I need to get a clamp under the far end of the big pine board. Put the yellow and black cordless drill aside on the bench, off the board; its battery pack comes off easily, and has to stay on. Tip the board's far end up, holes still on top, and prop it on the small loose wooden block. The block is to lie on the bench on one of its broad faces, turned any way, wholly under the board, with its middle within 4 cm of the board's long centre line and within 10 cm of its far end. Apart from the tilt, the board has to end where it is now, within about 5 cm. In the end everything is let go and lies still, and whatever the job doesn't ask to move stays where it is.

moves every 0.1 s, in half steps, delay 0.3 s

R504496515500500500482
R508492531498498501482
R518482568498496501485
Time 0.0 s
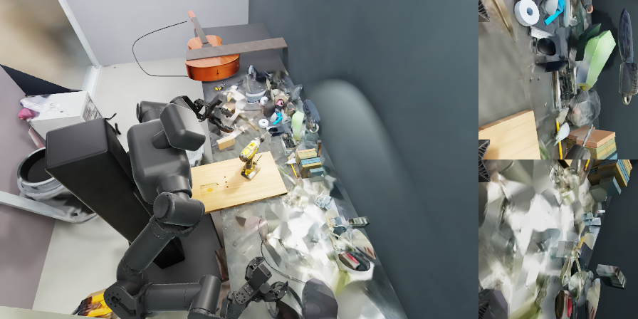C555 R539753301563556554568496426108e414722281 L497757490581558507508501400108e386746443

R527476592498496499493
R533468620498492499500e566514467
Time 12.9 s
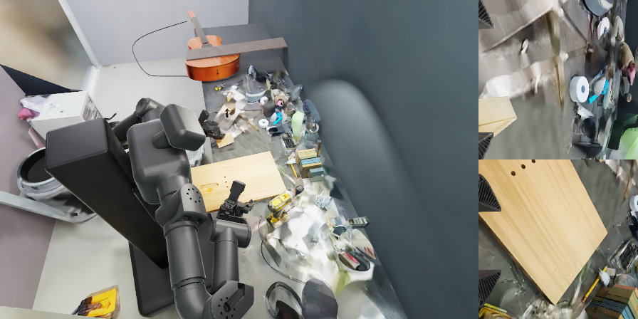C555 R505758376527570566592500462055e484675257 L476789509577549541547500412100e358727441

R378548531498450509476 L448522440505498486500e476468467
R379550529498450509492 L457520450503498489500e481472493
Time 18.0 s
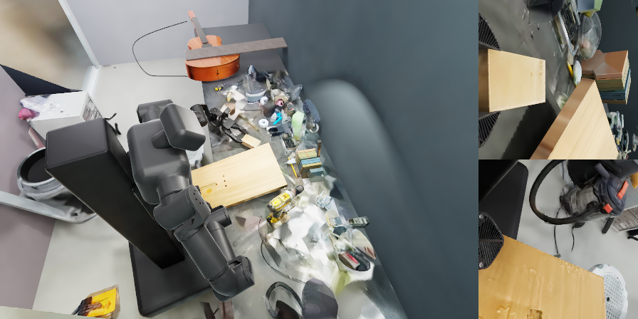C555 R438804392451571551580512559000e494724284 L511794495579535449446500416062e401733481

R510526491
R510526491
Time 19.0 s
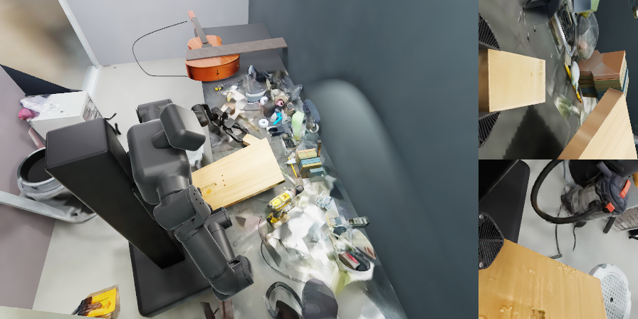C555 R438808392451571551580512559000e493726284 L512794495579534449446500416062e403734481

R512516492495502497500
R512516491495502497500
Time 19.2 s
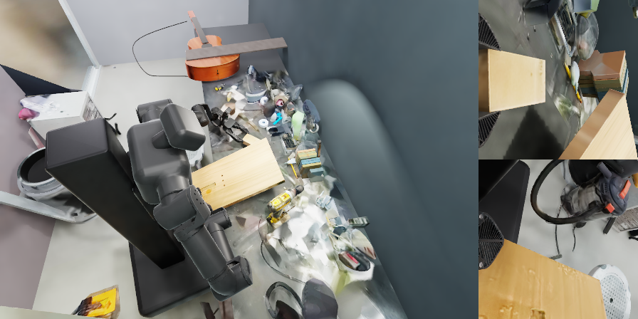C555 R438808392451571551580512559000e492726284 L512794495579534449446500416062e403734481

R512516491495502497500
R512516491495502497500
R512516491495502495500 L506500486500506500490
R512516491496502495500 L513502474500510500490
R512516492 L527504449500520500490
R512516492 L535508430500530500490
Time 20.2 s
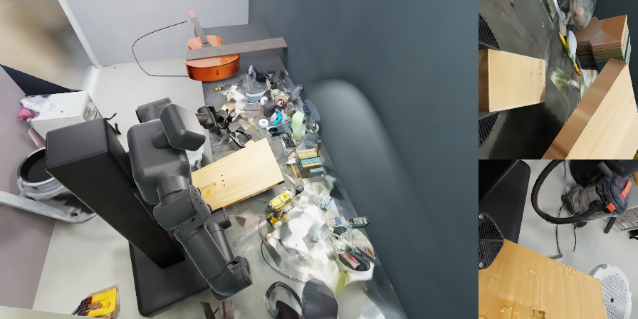C555 R438808392451571551580512559000e492726284 L517796482568535435431500428062e413736479

R514516492 L546504427499524498490
R514516492 L544504432499518498490
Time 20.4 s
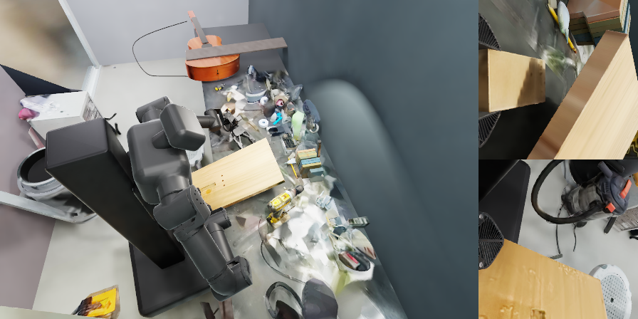C555 R438808392451571551580512559000e492726284 L522797473559535427422500438062e423737477

R514516492 L537506438500510500490
R514516492 L536504441500506500490
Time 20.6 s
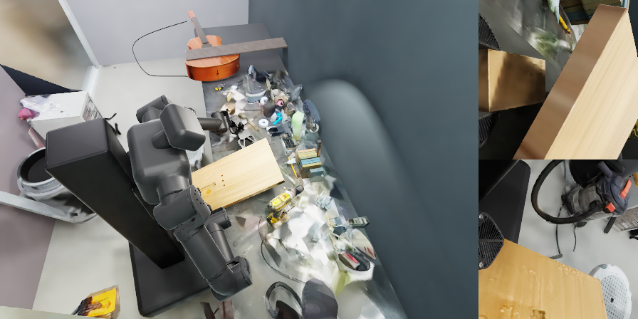C555 R438808392451571551580512559000e492726284 L526798464550534421416500446062e433737475

R514516492 L523510454
R514516492 L518510468
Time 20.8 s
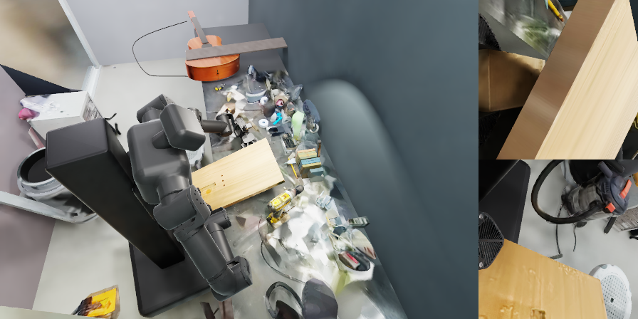C555 R438808392451571551580512559000e492726284 L530799457546534418413500451062e440736472

R514516492 L507508488
R514516492 L501506496
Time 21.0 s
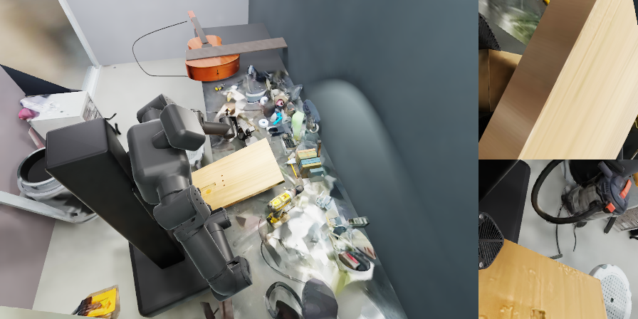C555 R438808392451571551580512559000e492726284 L533799452544534417412500453062e443736470

R514516492 L498506501
R514516492 L498506501
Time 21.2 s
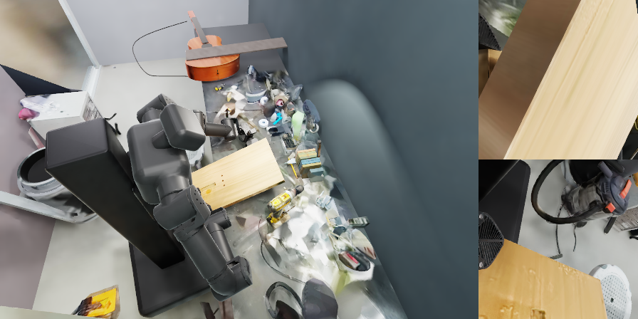C555 R438808392451571551580512559000e492726284 L535800449544534417412501453062e444736469

R514516492 L498506501
R514516492 L496506499
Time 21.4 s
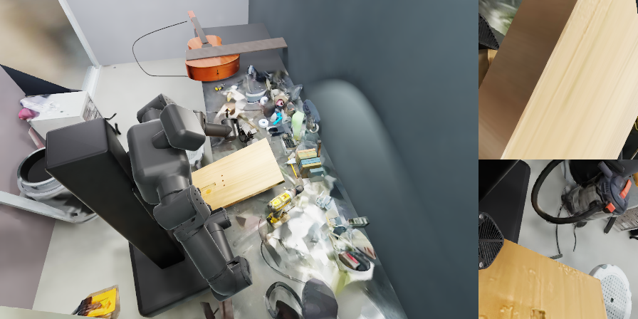C555 R438808392451571551580512559000e492726284 L535800449544534417412501453062e445736468

R514516492 L496506499
R512516492 L496506499
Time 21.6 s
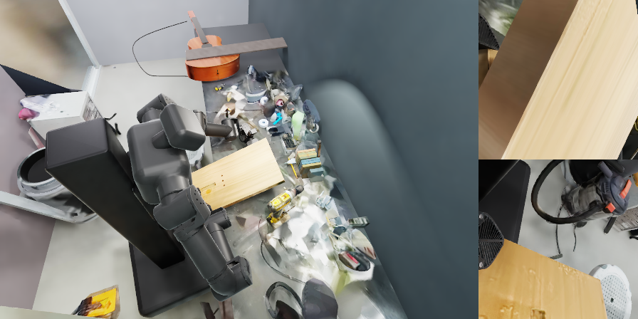C555 R438808392451571551580512559000e492726284 L536800449544534417412501453062e445736468

R514516492 L496506501
R514516492 L496506501
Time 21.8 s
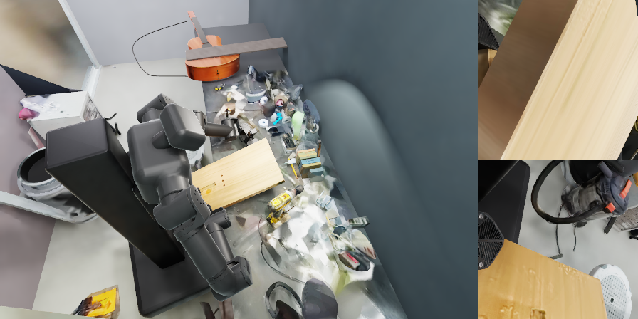C555 R438808392451571551580512559000e492726284 L536800449544534417412501453062e445736468

R514516492 L496506501
R514516492 L496506501
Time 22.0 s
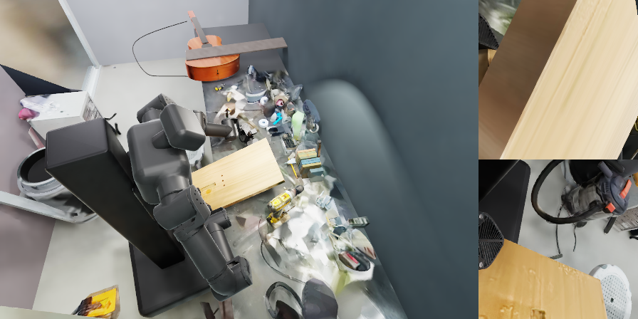C555 R438808392451571551580512559000e492726284 L536800449545534417412501453062e445736468

R514516492 L496506501
R514516492 L496506501
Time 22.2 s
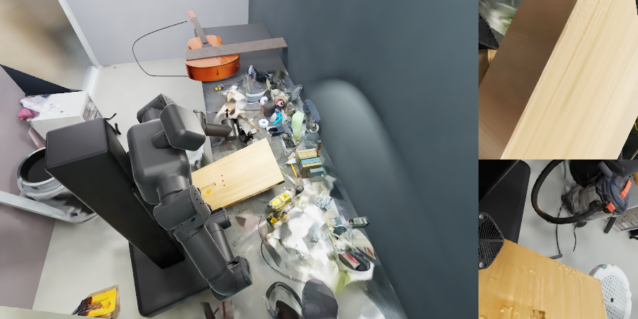C555 R438808392451571551580512559000e492726284 L536800449544534417412501453062e445736468

R514516492 L496506501
R514516492 L496506501
R514516492 L496506501
R514516492 L496506501501500502516
R514516492 L496506501501500502516
R514516492 L498504501501500502514
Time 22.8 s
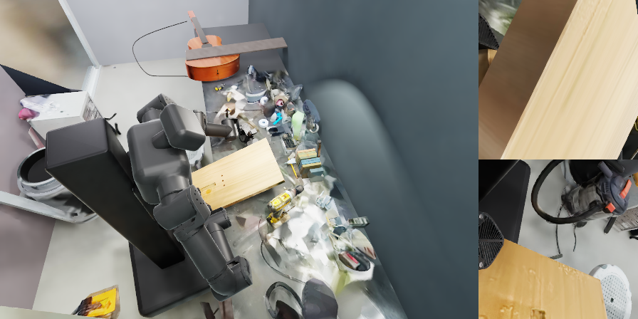C555 R438808392451571551580512559000e492726284 L536800449544534417412501453062e445736468

R514516492 L500498500500500500506
R514516492
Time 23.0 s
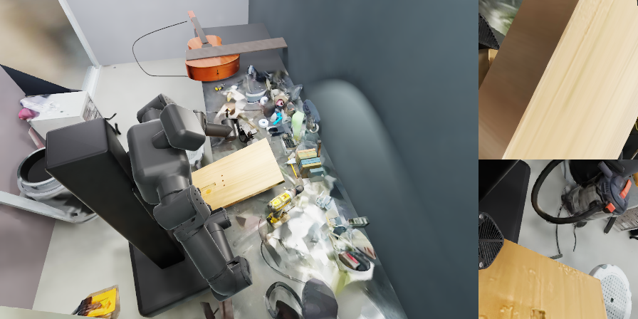C555 R438808392451571551580512559000e492726284 L535800449544534417412501453063e445736468

R514516492
R514516492
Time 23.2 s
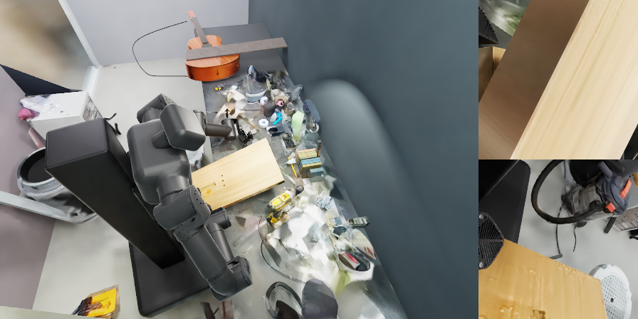C555 R438808392451571551580512559000e492726284 L535801449544535417412500453076e445736468

R514516492
R514516492 L495494514
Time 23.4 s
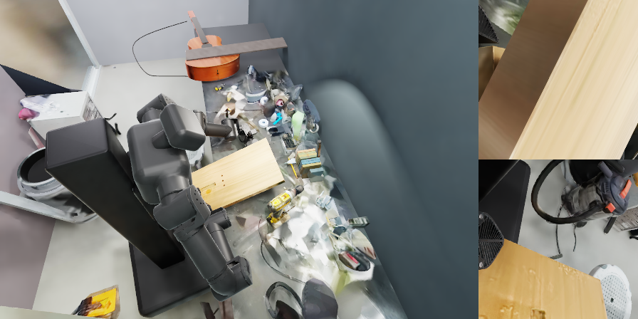C555 R438808392451571551580512559000e492726284 L535801449544535417412500453077e445736468

R514516492 L487490526
R514516492 L474484555499494498500
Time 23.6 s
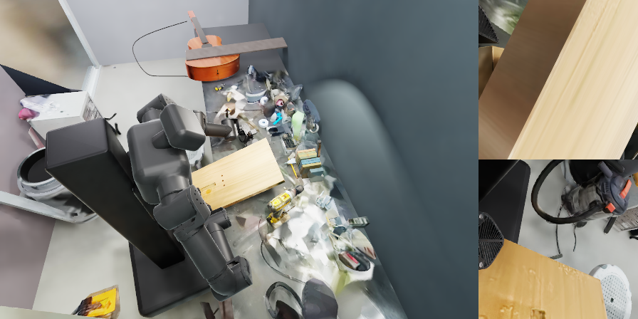C555 R438808392451571551580512559000e492726284 L535801449544535417412500453077e445736469

R514516492 L460480573499492498500
R514516492 L442482592500486500500
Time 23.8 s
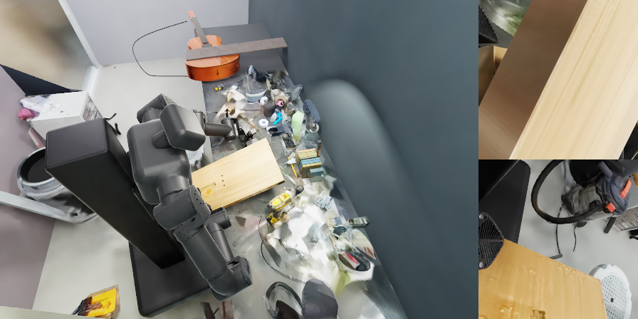C555 R438808392451571551580512559000e492726284 L534800450544535417412500453077e444736469

R514516492 L437480602500480500500
R514516492 L435484595501480502500
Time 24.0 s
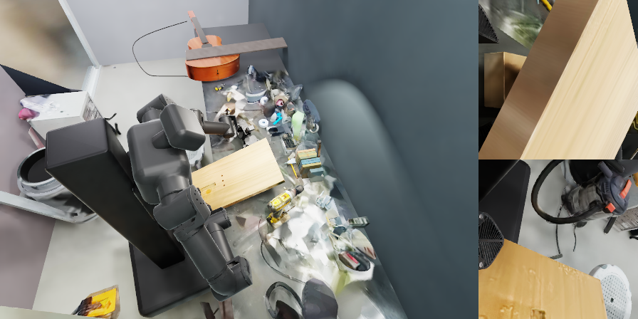C555 R438808392451571551580512559000e492726284 L531798456546534418413500451077e440736472

R514516492 L442486582501482502500
R514516492 L460490557500486500500
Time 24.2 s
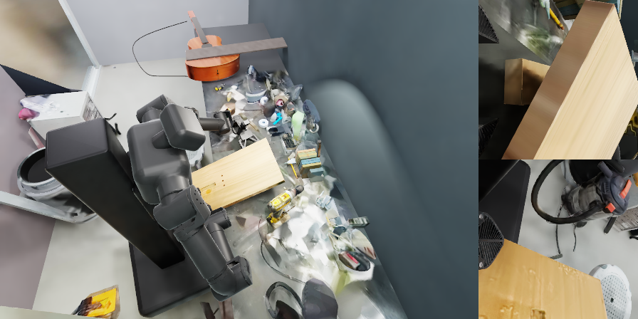C555 R438808392451571551580512559000e492726284 L525796467551534421416501446077e433736476

R514516492 L473494538500490500500
R514516492 L488496516
